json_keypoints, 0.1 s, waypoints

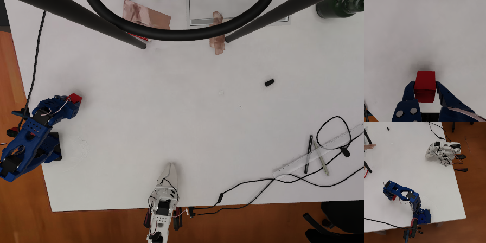R 110 169 54, 3 4 -100, 89 -45 1, 31. Camera 448 298 751, 0 -27 -96, 100 0 0
{"arm": {"points": [106.2, 163.9, 174.0, 86.9, 180.5, 54.0, 132.3, 157.4, 54.3]}}

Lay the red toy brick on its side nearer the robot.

{"arm": {"points": [116.7, 128.4, 172.3, 123.4, 150.1, 54.0, 139.5, 138.2, 54.5]}}
